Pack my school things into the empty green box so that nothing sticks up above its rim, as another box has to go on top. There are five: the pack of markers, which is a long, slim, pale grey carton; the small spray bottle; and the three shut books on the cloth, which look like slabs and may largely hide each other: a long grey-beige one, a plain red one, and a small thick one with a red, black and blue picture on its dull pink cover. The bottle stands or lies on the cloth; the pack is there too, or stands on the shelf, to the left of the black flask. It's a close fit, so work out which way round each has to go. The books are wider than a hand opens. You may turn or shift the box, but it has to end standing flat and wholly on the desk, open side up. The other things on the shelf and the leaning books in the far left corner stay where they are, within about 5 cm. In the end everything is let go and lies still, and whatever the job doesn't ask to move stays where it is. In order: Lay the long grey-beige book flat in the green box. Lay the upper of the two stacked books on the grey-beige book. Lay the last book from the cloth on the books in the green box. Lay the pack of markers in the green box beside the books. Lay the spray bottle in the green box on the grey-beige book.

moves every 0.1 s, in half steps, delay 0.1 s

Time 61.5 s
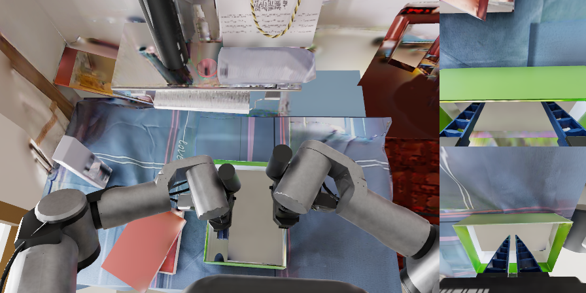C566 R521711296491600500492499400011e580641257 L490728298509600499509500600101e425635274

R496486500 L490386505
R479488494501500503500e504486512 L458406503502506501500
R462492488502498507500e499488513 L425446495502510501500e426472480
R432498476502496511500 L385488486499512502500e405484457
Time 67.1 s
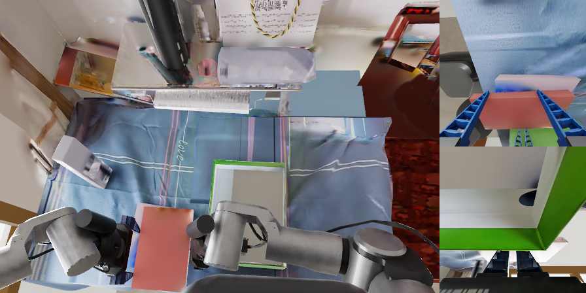C566 R464725276462593504493501400011e554650256 L427725273510599499507500600101e379615238

R474484494499498508500 L535496498502502490500
R474484494499498508500 L537494499502502490500
R474484494499500508500 L537494499502502490500
R474484494501500509500 L537494499501502492500
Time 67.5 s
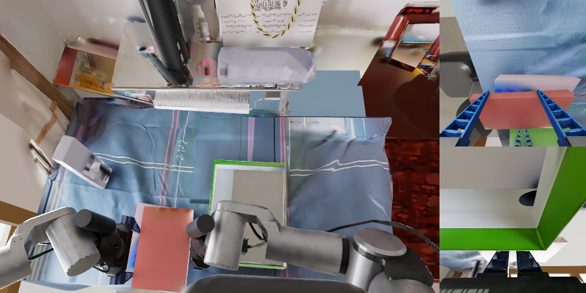C566 R464725276462593503493501400011e554650256 L427725273510599499507500600101e379615238

R474484494502500507500 L537494499501502492500
R475484493499500508500 L537494499502502490500
R475484493499498508500 L537496499502502490500
R474484494499498508500 L537496499502502490500
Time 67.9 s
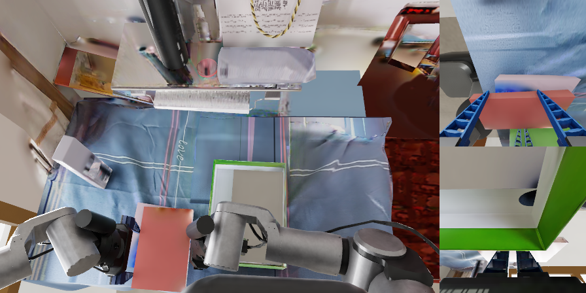C566 R464725276462593504492501400011e554650256 L427725273510599499507500600101e379615238

R474484494499500508500 L537494499502502490500
R474484494499500508500 L537494499502502490500
R474484494499500508500 L537494499501502492500
R476474495499498508500 L537484499501502492500
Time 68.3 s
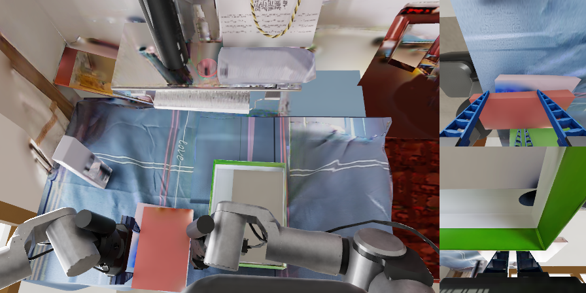C566 R464725276462593504493501400011e554650256 L427725273510599499507500600101e379615238

R479462494499498508500 L539472500500502489500
R481434499501500509500 L541444505502502490500
R484414502501500509500 L540424507503502493500
R496410505502498507500 L552420509503502493500
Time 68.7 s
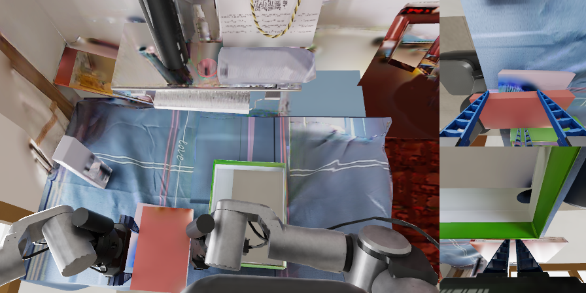C566 R465719276463593503493500400011e556649258 L428719272511599498506501600101e378611239

R506414507500498504500 L563424513502504490500
R530436516500500500500 L587444520504504491500
R549454523501500498500 L606462525503504493500
R570474524500500494500 L628478529504506491500
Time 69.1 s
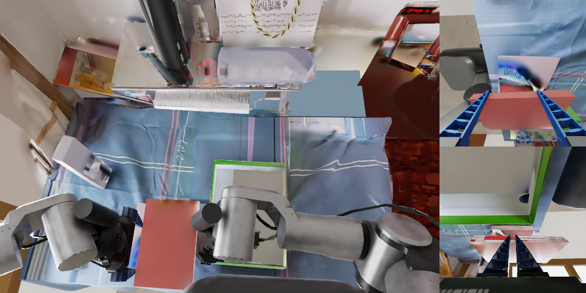C566 R473707278466594503493500400010e562644262 L436707274510599498506501600101e379609243

R579482528501500492500 L637486533504504491500
R581486529501500492500 L641490530504504491500e573590566
R580486531501500492500 L640490532504506491500e584582566
R580488531499500491500 L640490532502506490500
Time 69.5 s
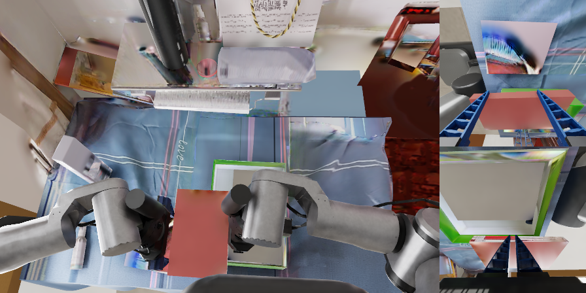C566 R494707284477597502492501400010e574639263 L457706280509600499506501600101e391624255

R580488531501500492500 L640490532501506492500
R570488529500500494500e538486489 L629490526503504493500
R559488525500500496500e532490489 L620488522504504491500
R530490516 L591488513501506492500
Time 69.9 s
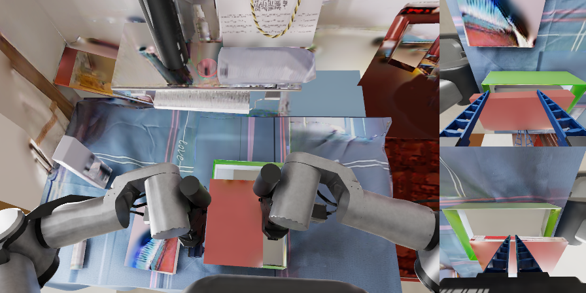C566 R515707290488599502493501400010e583634261 L478707287509600499507501600101e408634266

R511490511501500503500 L572488508501506492500
R488490504 L549488501502504490500
R476490502501498509500 L537488497502504490500
R471490502501498509500 L534488496502504490500
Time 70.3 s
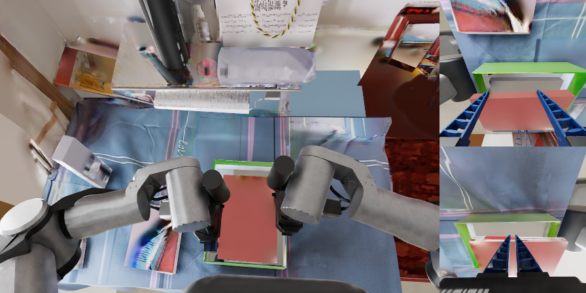C566 R522707292491600502492501400010e586633260 L485707289508600499508501600101e415635270

R471490502501500509500 L533488498502502490500
R471490502501500509500 L533488498502502490500
R471490502501500509500 L533488498502504490500
R472490500501500509500 L533490498502504490500
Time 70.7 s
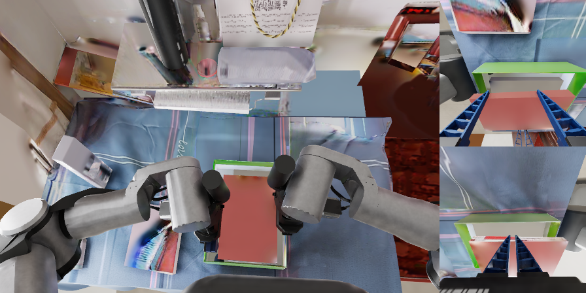C566 R522707292491600501492501400010e586633260 L485707289509600499508501600101e415636270

R472490500501498509500 L533490498502504490500
R472500500501498509500 L534500494502504490500
R473512498501500509500 L535510492502504490500
R472540496502500507500 L536538490499504491500
R470564495502498507500 L536562490499504491500
R468562494499498508500 L536562490499504491500
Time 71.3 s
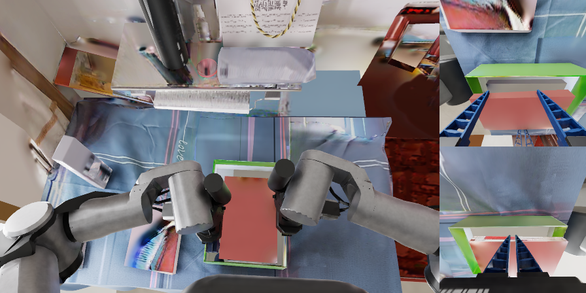C566 R523713292492600502492501400010e586635259 L485713289509600499508500600101e416638269

R467550496498500510500 L536550490500504489500
R473532498501500509500 L529530492501502492500
R480518497500500504500 L524516492500502494500
R493508497499500502500 L512506496501502498500
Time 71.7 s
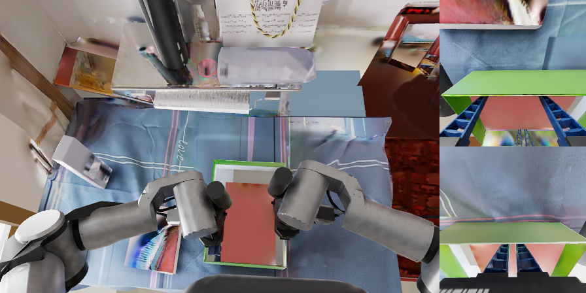C566 R523724292491600501492501400010e584639257 L485724288509600499508500600101e417642266

R505504498500500500500 L501504498500502500500
R503476497 L501502498
R503450499e510490502 Le500508494
R500438504e509488505 L516500498e514512497
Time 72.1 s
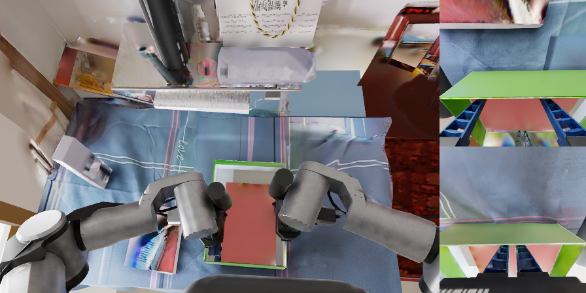C566 R523722291492600501493500400010e584639256 L485725288509600499509500600101e418642266

R499440504 L531500497
R497458501 L535498498
R496474505 L532498499
R497490501 L519498501
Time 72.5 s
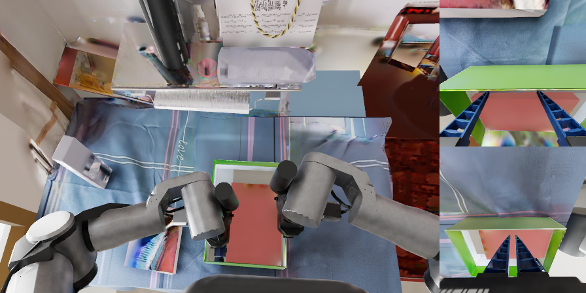C566 R524712291491600501493501400010e586637257 L489725288509600499508501600101e421644266

R499494502 L511498500
L506498500
L506498500
L506498500
L506498500
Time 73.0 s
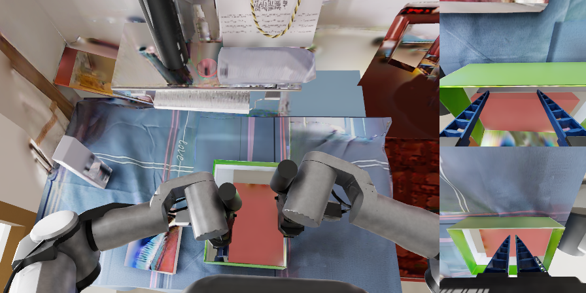C566 R524711291491600501493501400010e587636257 L490725288509600499508501600101e422644266

L506498500
L506498500
L506498500
L506498500
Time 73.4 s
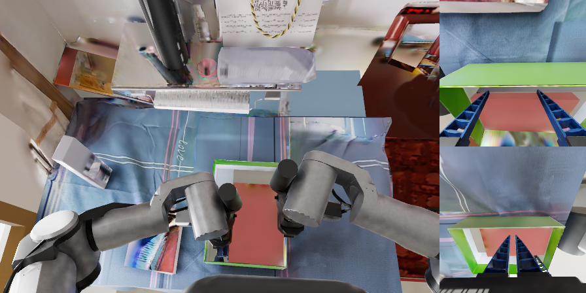C566 R523711291491600502492501400010e587636258 L491725288508600499508500600101e422644266

L504498501
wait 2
R500496500 L497482501
R500490500 L494464500
R494486500 L482428502
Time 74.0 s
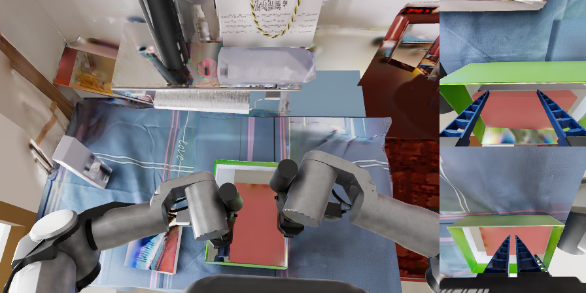C566 R523711291491600501492501400010e586636258 L491722287509600499509500600101e421643267

R489484500 L474400501
R455488494500502506500 L430434505
R424492486500502511500 L390480501
R393496478501500515500 L359516493
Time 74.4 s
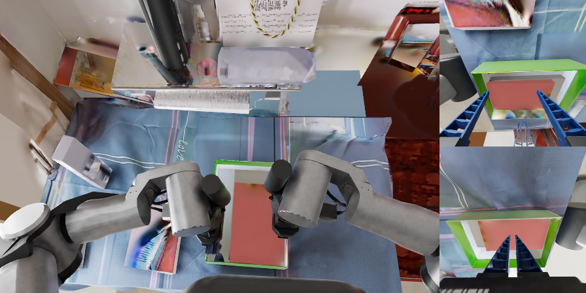C566 R518708290489599501491500400010e584636259 L483708288511599500510499600101e412636267

R377500475502500518500 L358524491
R369504474502500518500 L354530489499498504492e407466419
R371504472502502518500 L356530490499500502492e417462419
R374508471500502517500 L355532488497498501491
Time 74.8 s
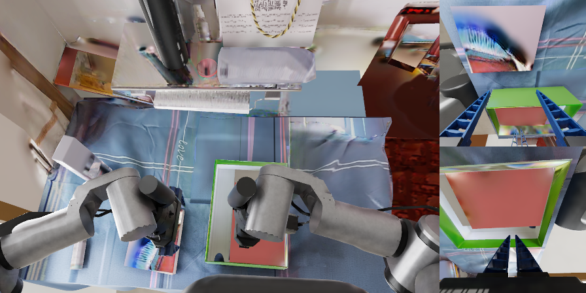C566 R493708286476597503489501401010e571643260 L457712287511599500511498599096e392629254

R378514473501500515500e418536484 L352532489497496503495
R404540476500500511500e429534479 L361530488498496506494
R425560478497500507500 L372526488
R461558485 L408518489
